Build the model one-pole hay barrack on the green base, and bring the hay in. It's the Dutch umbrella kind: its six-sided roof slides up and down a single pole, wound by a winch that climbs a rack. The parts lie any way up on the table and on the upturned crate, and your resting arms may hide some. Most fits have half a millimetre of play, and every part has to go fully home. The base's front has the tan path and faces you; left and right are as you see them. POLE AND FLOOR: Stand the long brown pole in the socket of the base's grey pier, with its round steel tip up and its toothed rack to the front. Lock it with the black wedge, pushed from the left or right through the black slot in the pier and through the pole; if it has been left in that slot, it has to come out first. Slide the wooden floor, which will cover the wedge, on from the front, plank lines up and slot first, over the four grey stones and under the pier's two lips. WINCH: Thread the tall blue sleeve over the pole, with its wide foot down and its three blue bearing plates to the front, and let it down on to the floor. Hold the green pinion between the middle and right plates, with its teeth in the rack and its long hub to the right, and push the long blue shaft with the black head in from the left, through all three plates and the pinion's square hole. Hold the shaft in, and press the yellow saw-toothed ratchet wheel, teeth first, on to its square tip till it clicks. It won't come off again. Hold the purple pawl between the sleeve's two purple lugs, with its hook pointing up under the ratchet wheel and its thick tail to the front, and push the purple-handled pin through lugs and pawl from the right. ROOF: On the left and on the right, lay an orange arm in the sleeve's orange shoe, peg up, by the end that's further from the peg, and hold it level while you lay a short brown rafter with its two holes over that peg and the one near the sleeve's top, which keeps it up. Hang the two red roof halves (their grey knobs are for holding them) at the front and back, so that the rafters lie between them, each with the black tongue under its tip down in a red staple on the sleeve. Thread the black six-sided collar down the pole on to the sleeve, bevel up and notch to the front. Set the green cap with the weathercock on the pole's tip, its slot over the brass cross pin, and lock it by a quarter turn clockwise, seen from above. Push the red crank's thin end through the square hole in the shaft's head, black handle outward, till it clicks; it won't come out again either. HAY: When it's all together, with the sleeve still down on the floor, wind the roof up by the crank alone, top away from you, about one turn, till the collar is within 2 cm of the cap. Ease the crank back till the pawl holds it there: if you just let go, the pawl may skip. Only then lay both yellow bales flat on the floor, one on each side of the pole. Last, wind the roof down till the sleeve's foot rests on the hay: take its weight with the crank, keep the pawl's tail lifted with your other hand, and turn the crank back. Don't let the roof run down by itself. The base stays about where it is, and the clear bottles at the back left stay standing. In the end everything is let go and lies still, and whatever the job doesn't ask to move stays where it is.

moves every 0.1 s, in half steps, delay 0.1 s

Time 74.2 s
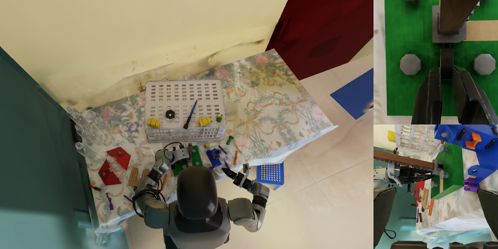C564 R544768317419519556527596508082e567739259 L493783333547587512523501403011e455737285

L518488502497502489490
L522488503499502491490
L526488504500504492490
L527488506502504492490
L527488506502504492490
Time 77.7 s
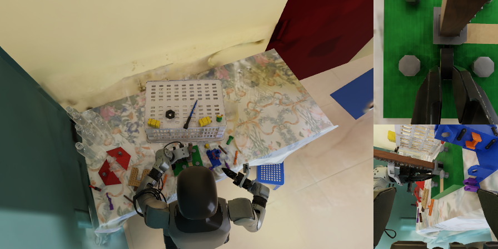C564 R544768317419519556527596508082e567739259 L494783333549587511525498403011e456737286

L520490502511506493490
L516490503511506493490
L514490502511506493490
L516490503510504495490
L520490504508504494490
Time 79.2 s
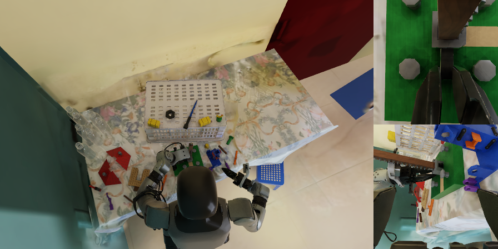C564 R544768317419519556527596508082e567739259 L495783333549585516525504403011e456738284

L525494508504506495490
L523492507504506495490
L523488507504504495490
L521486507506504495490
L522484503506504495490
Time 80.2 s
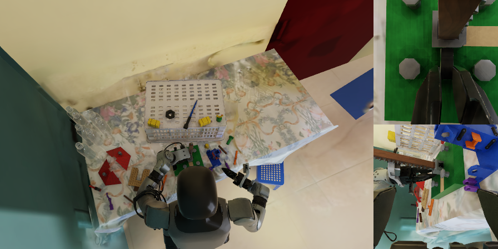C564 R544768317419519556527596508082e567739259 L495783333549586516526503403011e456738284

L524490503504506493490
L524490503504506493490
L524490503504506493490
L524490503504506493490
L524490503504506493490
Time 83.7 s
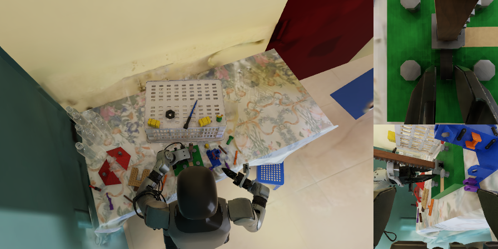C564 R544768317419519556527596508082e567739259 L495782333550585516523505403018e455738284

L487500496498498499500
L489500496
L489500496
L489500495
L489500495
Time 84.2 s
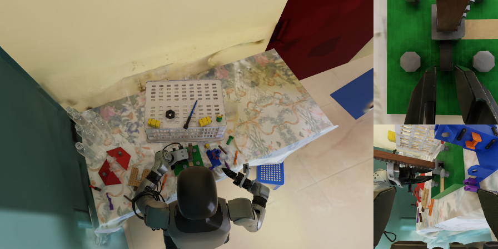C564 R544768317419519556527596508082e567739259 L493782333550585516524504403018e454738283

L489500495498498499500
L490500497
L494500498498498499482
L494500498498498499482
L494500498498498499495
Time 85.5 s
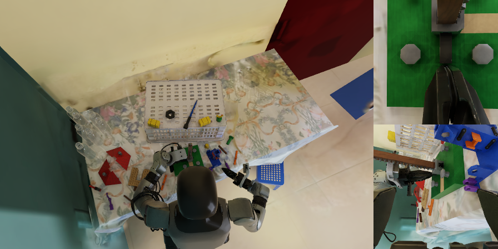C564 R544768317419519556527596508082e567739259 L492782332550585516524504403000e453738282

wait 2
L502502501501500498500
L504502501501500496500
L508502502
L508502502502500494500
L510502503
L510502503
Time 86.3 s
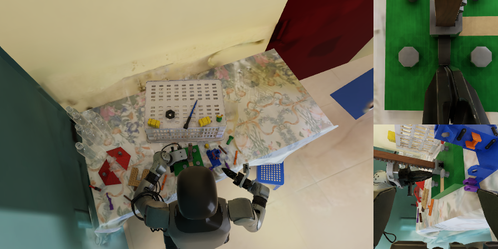C564 R544768317419519556527596508082e567739259 L493782332553584516524503403000e453738282

L508502502
L510500503
L513500504
L513498504
L511498504
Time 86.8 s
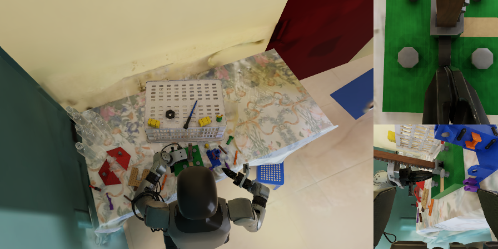C564 R544768317419519556527596508082e567739259 L493783332552584516526502403000e454739282

L511496504
L511496504
L511496504
L511496504
L511496504
L510496503
L510496503
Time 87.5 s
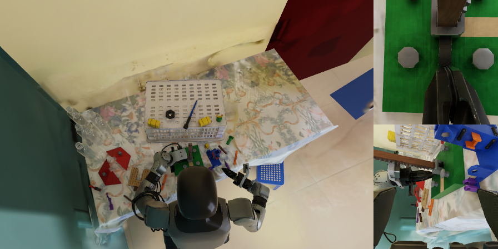C564 R544768317419519556527596508082e567739259 L493783332552584516526502403000e454738282

L510496503
L510496503
L510496503
L510496503
L510496503
L508496502
L508496502
L508496502
L497482501e493496502
L475446499501500498500e473484498
L459414489e458474495
L454422488497496501500e458474493
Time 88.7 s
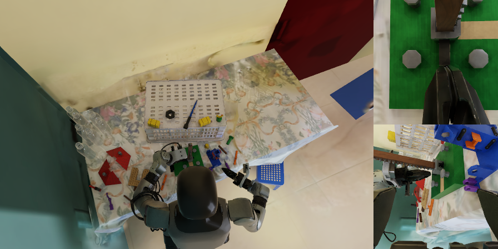C564 R544768317419519556527596508082e567739259 L491775332553583516523504403000e452737282

L470458489e476484495
L485486493
L488496498
L485500500
L485500502
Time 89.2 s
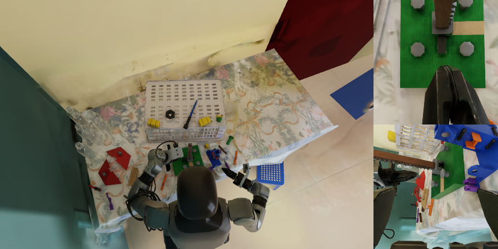C564 R544768317419519556527596508082e567739259 L489770331553583516523504403000e448735282

L485500502
L485502502
L485502502
L485502502
L485502502
L485502502
L485502500
L489502501
L492502500
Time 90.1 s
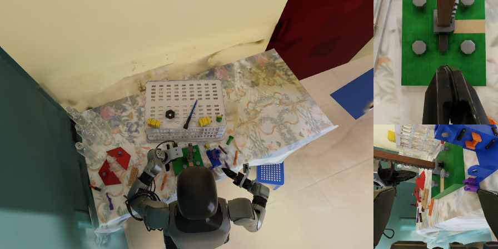C564 R544768317419519556527596508082e567739259 L488770331552584516524504403000e448734282

L494502498
L494502500
L494502498
L494502498
L494502498
L494502498
L494502498
L496502499
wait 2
L498502499500500500540
L498502499500500500540
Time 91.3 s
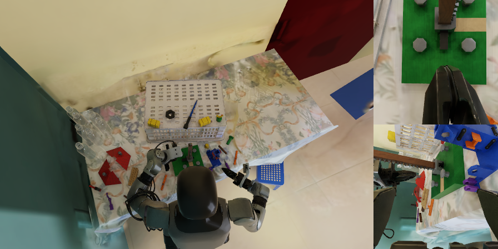C564 R544768317419519556527596508082e567739259 L487770331552584516525503403011e448734282

L498502499500500500533
L500502500500500500513
hold
hold
hold
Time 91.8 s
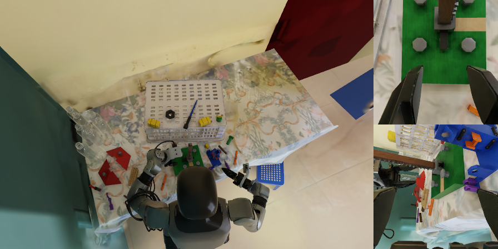C564 R544768317419519556527596508082e567739259 L487770331552584516525503403044e447734282

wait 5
L497500501e498500499
L491500508506502506500e496498499
L480500517515502511500e493496496
L466500527523504520500e489492495
L458498535532508527500e485490493
L452496542538514533500e483488493
L445492544543518536500e480486490
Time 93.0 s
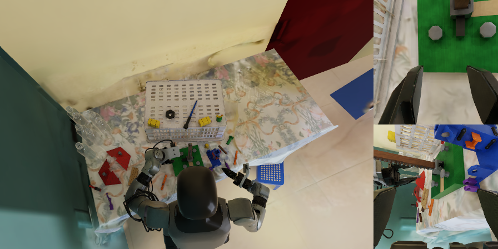C564 R544768317419519556527596508082e567739259 L480770336541586529519523404044e445733280

L442488545546522541500e478484489
L445482544549528544500e476482488
L452478542550534549500e476478488
L456478533547540550500e475476486
L465478525545548552500e475474486
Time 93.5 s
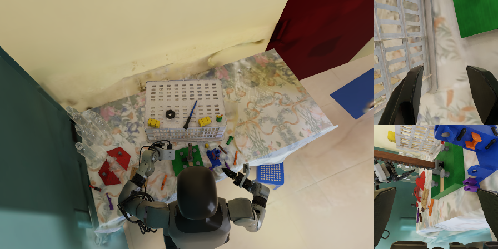C564 R544768317419519556527596508082e567739259 L468766345522582553486556418044e440728278

L473484513538554552500e476472484
L481492500532560552500e478472485
L486504485524564551500e478470485
L487514469514566548500e478468483
L485526454504568547500e480466483
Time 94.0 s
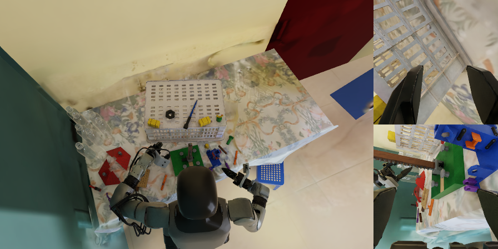C564 R544768317419519556527596508082e567739259 L463765345519576562434557451044e434722274

L480538437495568544500e482466484
L471546424486564544500e484466485
L458550412477560541500e486466485
L450550405469554539500e487466488
L440546398464548535500e489468488
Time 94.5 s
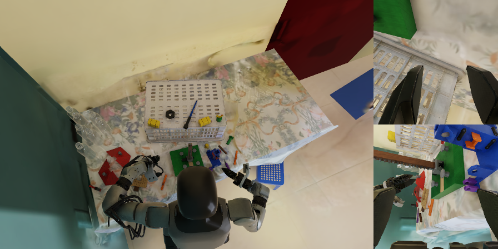C564 R544768317419519556527596508082e567739259 L457774328520588544405529487044e431714271

L431540393460542534500e491468487
L426530395460534529500e493470489
L426522400460528527500e495472490
L428514407461520526500e496476492
L434508417466516523500e496480492
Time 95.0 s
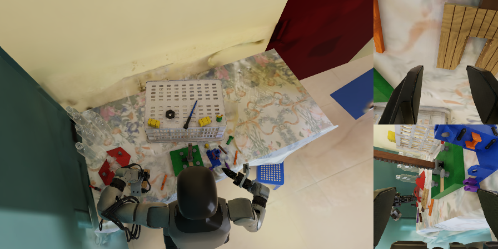C564 R544768317419519556527596508082e567739259 L444779307509599513401508509044e429708269

L442502430471510518500e498484493
L453498448477506514500e497486495
L468496469486502510500e499490497
L478498485493500508500e501494498
L485500489496500505500
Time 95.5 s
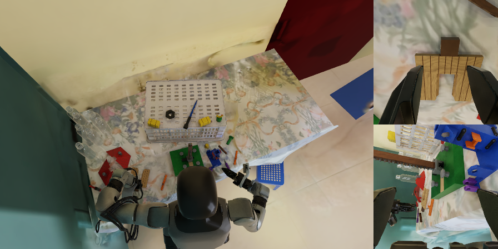C564 R544768317419519556527596508082e567739259 L437779298502600499401502514044e429706268

L488500492
L487500494
L487500494
L487500494
L489500495
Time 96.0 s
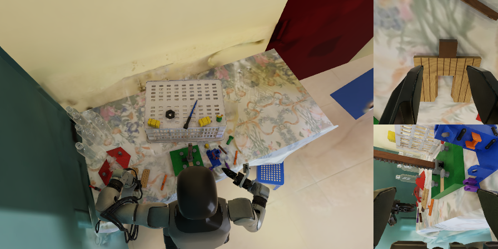C564 R544768317419519556527596508082e567739259 L436779298501600498401502514044e429706268

L489500495
L491500495
L491500495
L491500495
L493500496
L492500498
L492500498
L492500498
L494500498
L494500498
L494500498
L496500499
L496500499
L496500499
L496500499
hold
hold
hold
L496500499
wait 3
L496514501e501510503
L494546500499498502500e504536508
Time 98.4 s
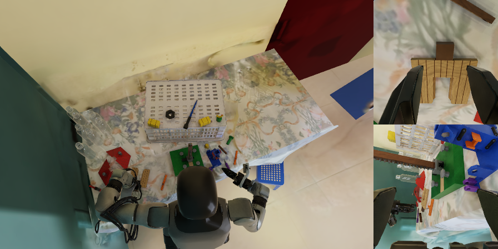C564 R544768317419519556527596508082e567739259 L435780297500600497401500514044e429707268

L494574498497500503500e511558512
L494568498e511554512
L489536496496502505500e506528506
L491510501
hold
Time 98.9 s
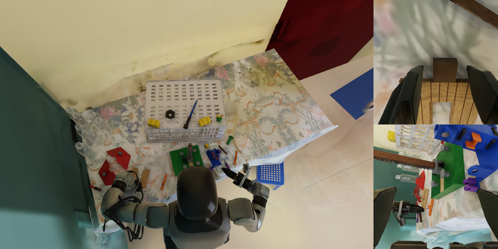C564 R544768317419519556527596508082e567739259 L434791296498600496401499514044e430714270

hold
L504502501
L504502501
hold
hold
L501500503500500500460
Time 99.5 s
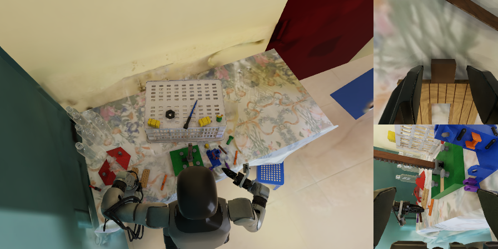C564 R544768317419519556527596508082e567739259 L434791296498600495401499514044e430714270

L501500503500500500460
L502500501500500500471
L502500501500500500478
L502500501501500498478
L502500501501500498478
hold
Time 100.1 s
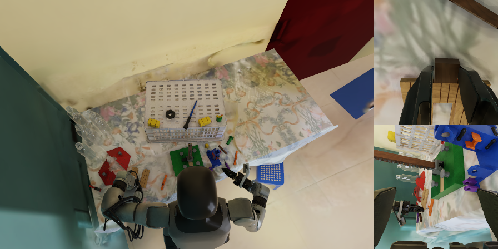C564 R544768317419519556527596508082e567739259 L434791297498600495401499514024e430714270

hold
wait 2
L501488498
L499476497
L503466499
L506468502
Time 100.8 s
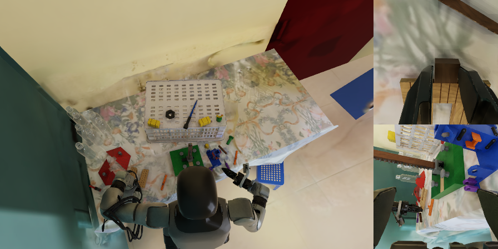C564 R544768317419519556527596508082e567739259 L433788296498600496401498514024e430712269

L502472494497494497490
L500474487495490496490
L495472482495486494490
L495472482495486494490
L499478489497490495490
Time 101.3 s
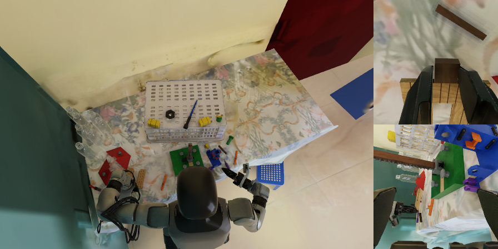C564 R544768317419519556527596508082e567739259 L431782293499600492400499507024e429707268

L506476495499486491490
L506472494501482490490
L508466496501476490490
L508470500503478490490
L520474510508480488490
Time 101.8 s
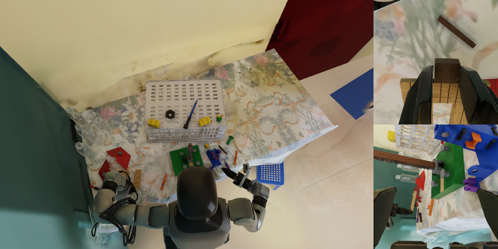C564 R544768317419519556527596508082e567739259 L431776292506600492400505493024e428701266

L523480513511482491490
L533480523514482490490
L534482525514482490490
L523486520509488490490
L524490518509490492490
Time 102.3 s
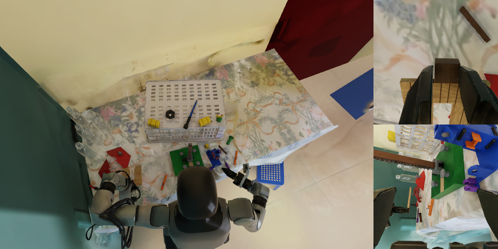C564 R544768317419519556527596508082e567739259 L436772294512599500402511482024e429696265

L526494518508490494490
L533494523511488493490
L533494523509488492490
L533492521509488492490
L533492521509490492490
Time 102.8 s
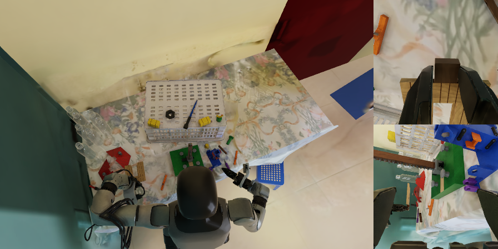C564 R544768317419519556527596508082e567739259 L441771298515599507405516475024e429695265

L526494517508492494490
L524496516506492494490
L529496515504492493490
L535496517504492493490
L538494518504492493490
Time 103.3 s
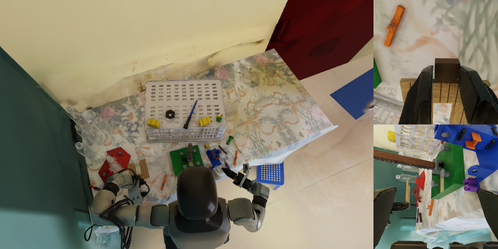C564 R544768317419519556527596508082e567739259 L446771301518598512407521470024e429695265

L538494520506490494490
L538494520507490492490
L538494520507490492490
L536496519504492493490
L537494516502492492490
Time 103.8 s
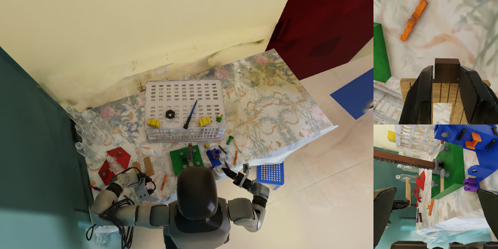C564 R544768317419519556527596508082e567739259 L453771304521596516410525465024e428698265

L538494514500494494490
L539494510500494494490
L541494511500494494490
L537494507498494493490
L539494510499494491490
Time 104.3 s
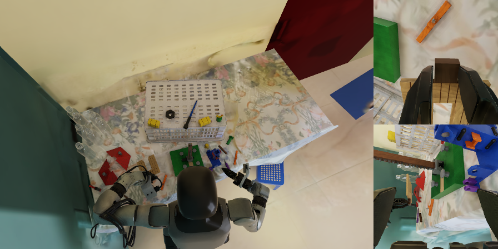C564 R544768317419519556527596508082e567739259 L460771307523596517412528461024e428703266

L539494508498494493490
L538496506498494493490
L540496500495496494490
L539496497493496496490
L541496496493498496490
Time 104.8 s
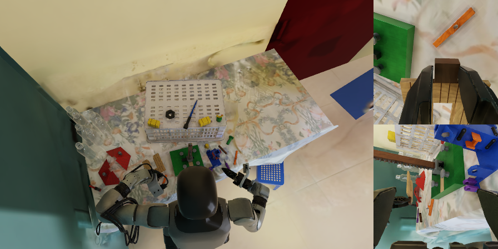C564 R544768317419519556527596508082e567739259 L468770308525595516415530456024e429709267

L540496493493498496490
L538498491491498495490
L540496492490498497490
L540496492490500497490
L538496493493500496490
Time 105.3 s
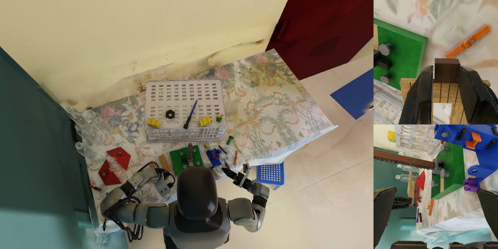C564 R544768317419519556527596508082e567739259 L475770307526596511416528453024e431715270

L535498488490502497490
L536498486489504501490
L539498483489504501490
L537498482489504503490
L535498482489506503490
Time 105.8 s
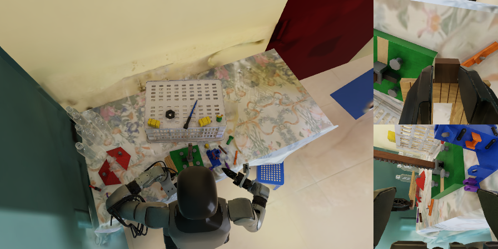C564 R544768317419519556527596508082e567739259 L482771305525597503416524452024e434720274

L534498483489506503490
L534498483489506503490
L529498486493504502490e513504527
L528498485494506505490e515500532
L529502482491510508490
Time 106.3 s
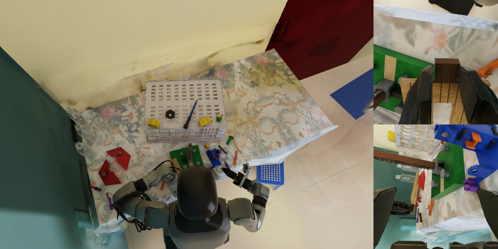C564 R544768317419519556527596508082e567739259 L488771303522598497414518452024e438725280

L536504478489512509490
L533504481490512512490
L528506484492510512490e531502543
L518504489495506509490e518488537
L519506491497506510490
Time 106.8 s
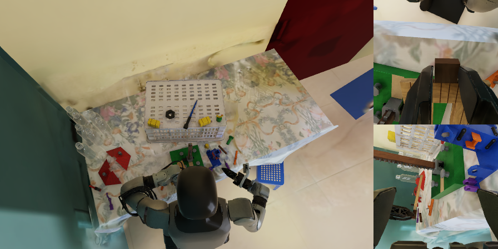C564 R544768317419519556527596508082e567739259 L494772300513599491410508458024e445727287

L529508486495510509490
L535508494501512511490
L525508499502510513490e539492542
L524508505505510510490e538484541
L524508503503508509490
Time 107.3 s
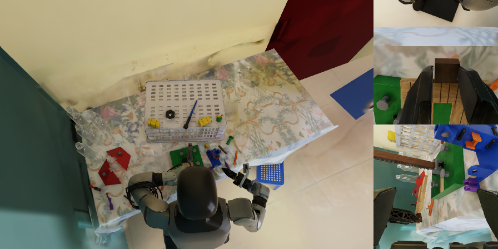C564 R544768317419519556527596508082e567739259 L500773300505599491407501464024e452727294

L526510498501506504490
L524504503505506504490
L520502508507506504490e527480527
L520500508507506504490e530474532
L516502503503504505490
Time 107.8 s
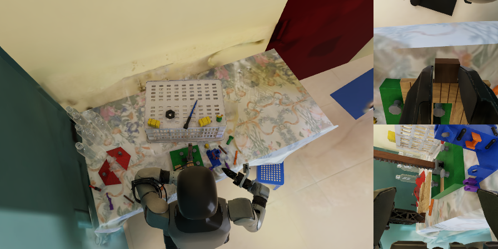C564 R544768317419519556527596508082e567739259 L505775301500600495405499468024e458725299

L516504497
L518500502503504499490
L518498503504504499490e519478519
L517496505504504499490e521474521
L512498502502504501490
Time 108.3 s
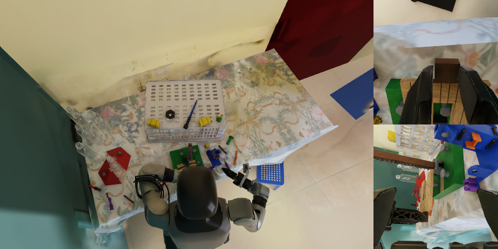C564 R544768317419519556527596508082e567739259 L507776302499600497405498469024e462722303

L514502496
L516498501503504499490
L517498505504504499490
L517496505505504497490e519480514
L517496507505504497490e519478514
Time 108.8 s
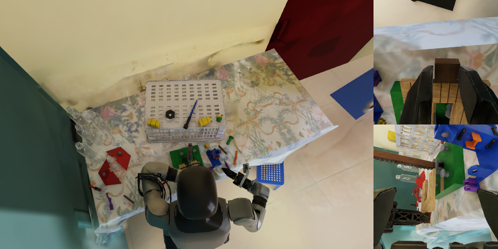C564 R544768317419519556527596508082e567739259 L509777303499600498404498471024e465721304

L515498500
L515500498502504501490
L516496503
L511496504
L508494502
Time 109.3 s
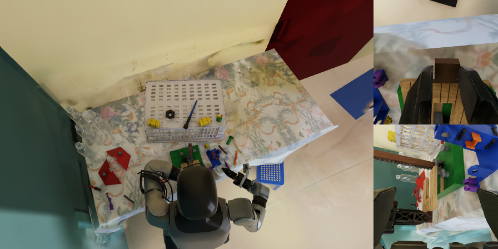C564 R544768317419519556527596508082e567739259 L511777303498600499404498471024e467719306

L508494502
L508494500
L508494500
L508494500
L508492500
L508492500
L506494502
L506494500
L506494500
L506494500
L506494500
L506494500
L506494500
L506494500
L506496500
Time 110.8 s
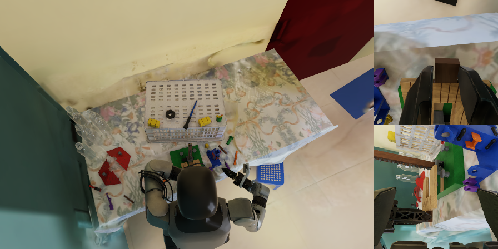C564 R544768317419519556527596508082e567739259 L511777303498600500404498472024e468719306

L504496499
L504498501
L504498501
L504498501
L501500504499500497490
L500504506495500496490
L500506508492500498490
L500508506490500497490
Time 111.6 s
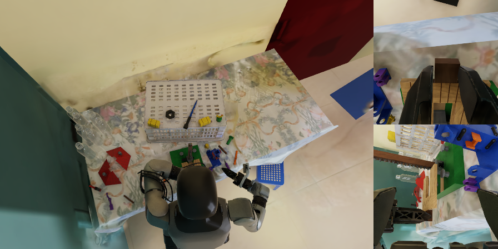C564 R544768317419519556527596508082e567739259 L512777304499600499404499473024e467718306

L499508504490502497490
L499508504490500497490
L498508506492500498490
L498506508
L498504508
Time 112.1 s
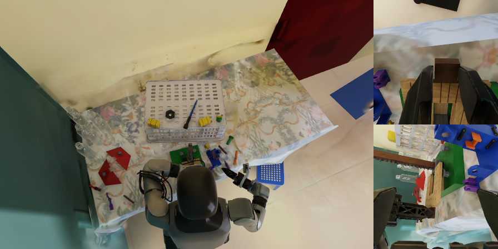C564 R544768317419519556527596508082e567739259 L511779305501600494403499474024e466718306

L498504508
L497502510
L497502510
L497502510
L496502511
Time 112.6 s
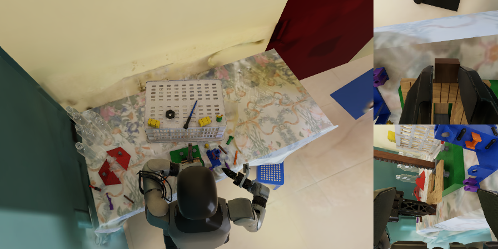C564 R544768317419519556527596508082e567739259 L511779307501600494403499475024e466718306

L496502513
L496502513
L495502515
L497500516502498501490
L497500510
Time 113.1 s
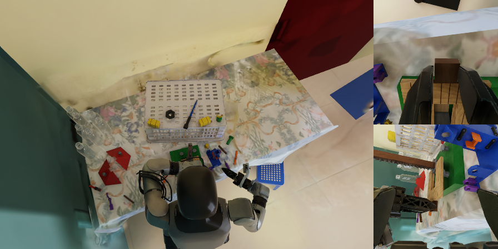C564 R544768317419519556527596508082e567739259 L510780309501600494403500475024e466718306

L498498506
hold
hold
hold
hold
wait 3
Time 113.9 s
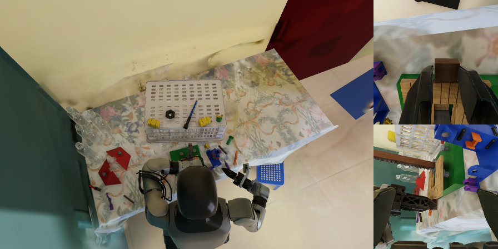C564 R544768317419519556527596508082e567739259 L510780310501600494403499475024e466717306

L498500508504498501490
L496502511506498502490
L495502515508500502490
L495502517508500502490
L495504515506500502490
L497504510
L495504509
